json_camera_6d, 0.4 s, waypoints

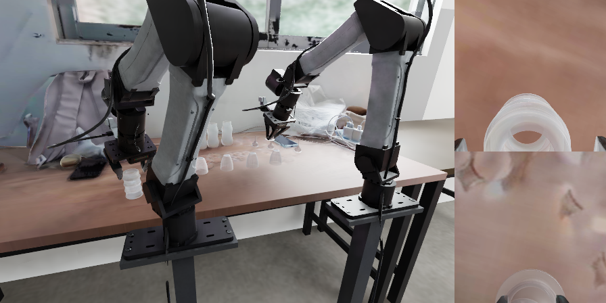R 162 -59 831, -22 71 67, 86 -18 48, 22. L -251 50 591, -27 73 63, 75 -25 61, 61. Camera 324, 0 -94 -34
{"right": {"position": [0.162, -0.059, 0.831], "rotation": [-0.461, -0.681, 0.569, 0.859, -0.181, 0.479], "gripper": 0.022}, "left": {"position": [-0.251, 0.050, 0.591], "rotation": [-0.601, -0.636, 0.484, 0.752, -0.246, 0.611], "gripper": 0.061}}

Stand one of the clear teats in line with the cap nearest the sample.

{"right": {"position": [0.081, -0.025, 0.727], "rotation": [-0.710, -0.600, 0.367, 0.617, -0.280, 0.736], "gripper": 0.012}, "left": {"position": [-0.253, 0.052, 0.591], "rotation": [-0.606, -0.631, 0.484, 0.744, -0.235, 0.626], "gripper": 0.062}}
